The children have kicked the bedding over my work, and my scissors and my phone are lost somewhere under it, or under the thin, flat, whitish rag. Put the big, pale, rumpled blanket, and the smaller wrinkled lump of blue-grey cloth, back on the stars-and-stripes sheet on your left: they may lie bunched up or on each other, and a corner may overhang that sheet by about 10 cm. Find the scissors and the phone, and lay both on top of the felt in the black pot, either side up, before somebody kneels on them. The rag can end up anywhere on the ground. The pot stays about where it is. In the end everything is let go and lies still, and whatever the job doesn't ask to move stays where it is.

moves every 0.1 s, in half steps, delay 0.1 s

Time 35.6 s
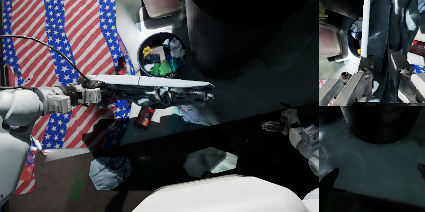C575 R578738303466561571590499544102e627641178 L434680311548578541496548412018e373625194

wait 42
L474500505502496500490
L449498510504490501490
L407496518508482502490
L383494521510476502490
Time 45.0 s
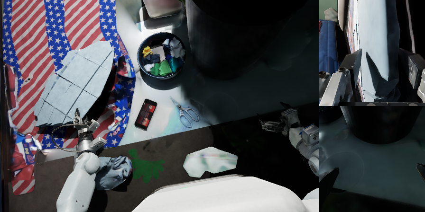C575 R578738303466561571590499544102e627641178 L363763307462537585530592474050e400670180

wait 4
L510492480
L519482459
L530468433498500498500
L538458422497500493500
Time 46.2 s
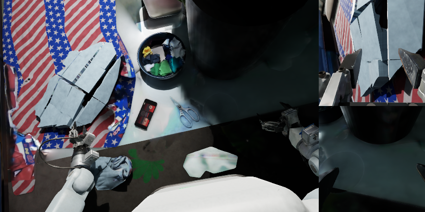C575 R578738303466561571590499544102e627641178 L370750288467551579554579472050e391648164

L538458463499476445510e498438459
L531470466500472447508e515468454
L526488460500466447513
L523490466502464449510
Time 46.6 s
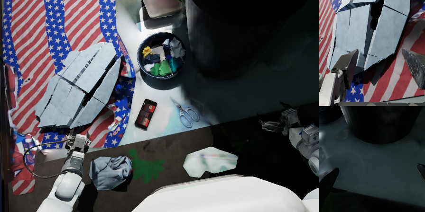C575 R578738303466561571590499544102e627641178 L377742279477565572588545488063e390636155

L524496464502464449514
L523494466502462451510
L521496466501460453513
L525496466501460453509
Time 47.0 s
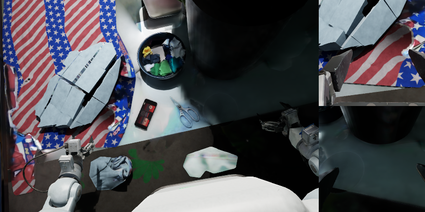C575 R578738303466561571590499544102e627641178 L382743272481572567598514512077e398637147

L524496464499458455512
L524494464499456457508
L524494464496454458510e566530464
L524496464496454458506
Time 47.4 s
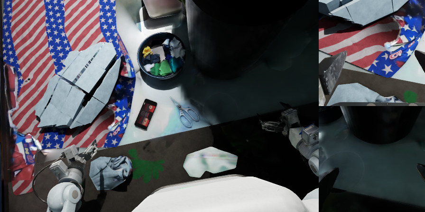C575 R578738303466561571590499544102e627641178 L387743264486578560589483543090e409642139

L523492468495452462508
L521492467493450466505
L524490470490450467505e524508493
L525492468488448469500e505500497
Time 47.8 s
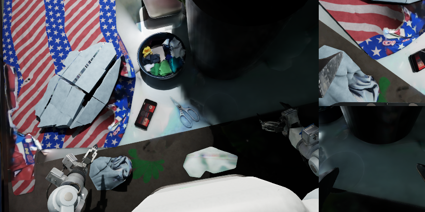C575 R578738303466561571590499544102e627641178 L392743256489585551559465572098e422649135

L526496460483450472500
L528496463481450472500
L524492470481448474500
L522492470480448476500
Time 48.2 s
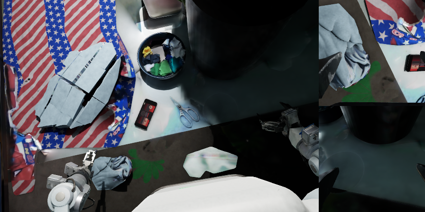C575 R578738303466561571590499544102e627641178 L398744247492594534519468593100e426653135

L530504461480450476500
L532512453480450476500
L537530448487462481500e518500493
L533544447492476490500e518482479
